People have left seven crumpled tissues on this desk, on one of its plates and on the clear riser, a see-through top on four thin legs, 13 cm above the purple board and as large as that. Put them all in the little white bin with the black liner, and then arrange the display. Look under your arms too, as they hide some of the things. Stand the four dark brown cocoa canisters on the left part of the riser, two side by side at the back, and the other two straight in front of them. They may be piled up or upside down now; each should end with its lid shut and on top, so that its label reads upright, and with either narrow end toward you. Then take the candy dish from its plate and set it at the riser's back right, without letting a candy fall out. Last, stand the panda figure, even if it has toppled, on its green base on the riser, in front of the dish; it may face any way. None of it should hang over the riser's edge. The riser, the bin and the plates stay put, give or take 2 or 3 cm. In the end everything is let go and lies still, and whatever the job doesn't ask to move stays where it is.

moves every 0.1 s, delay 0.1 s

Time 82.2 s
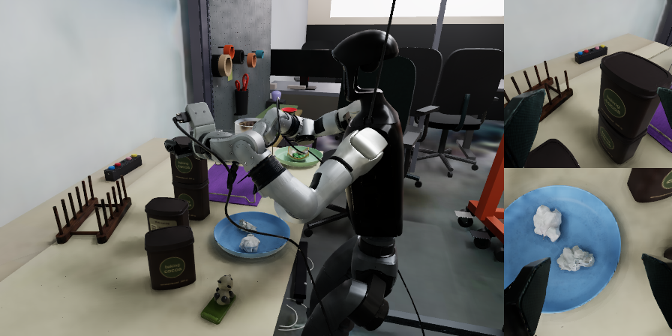C522 R493606452464568436413501550072e542579509 L457566446442519579581500559085e521581395

R509511478500494503500
R510512477499494503500
R511513476499494503500
R508507481500495503500
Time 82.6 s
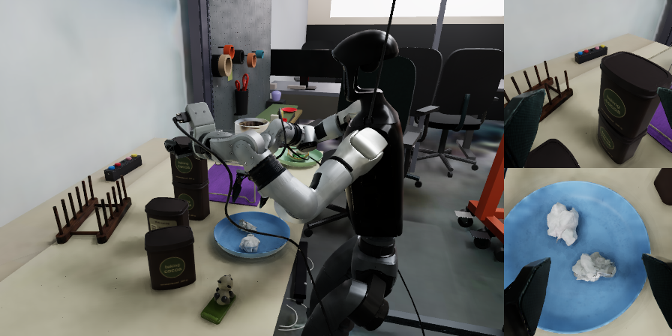C522 R496611446467568434411501546072e543583506 L457566446442519579581500559085e521581395

R506505484500496503500
R506505485500497502500
R506505485499497502500
R505503487499497502500
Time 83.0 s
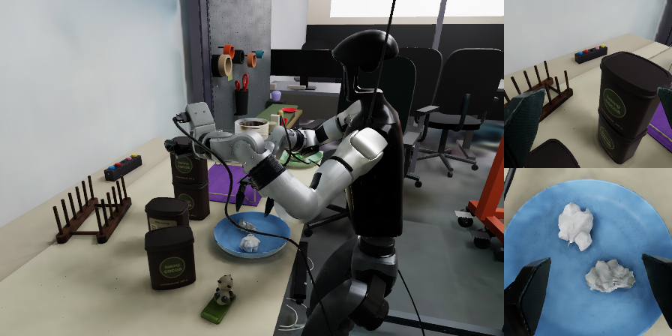C522 R499614441468567433410500543072e543586504 L457566446442519579581500559085e521581395

R504502489500497502500
R503500491500497502500
R503501491500497502500
R503501490499497501500
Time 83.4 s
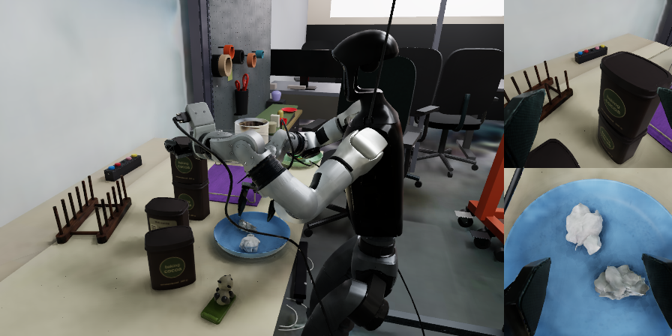C522 R500616440469567433409500542072e544587503 L457566446442519579581500559085e521581395

R503502490
R503501491
R502499493
R501498494
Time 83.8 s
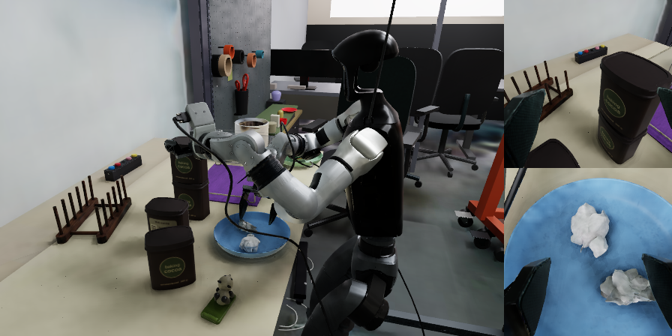C522 R501617438470567432409500541072e544587502 L457566446442519579581500559085e521581395

R500497495
R500497495
R500497495
R501497495
R501497495
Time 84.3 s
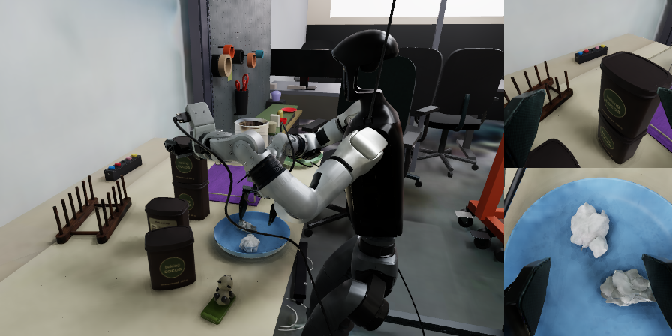C522 R501617438470567432409500541072e544587502 L457566446442519579581500559085e521581395

R501497495
R501496495
R501496495
R501496495
R501496495
R501497495
R500497496
R500498498
R500498498
R500498498
R500498498
R500498498
R500498498
R500499498
R500499498
R499499499
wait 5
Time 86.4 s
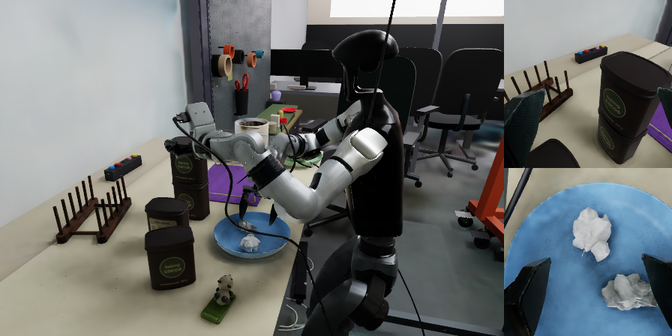C522 R501617437470566431408499540072e544587501 L457566446442519579581500559085e521581395

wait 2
R499505494
R497510489500499501500
R494515486500498501500
R493517487
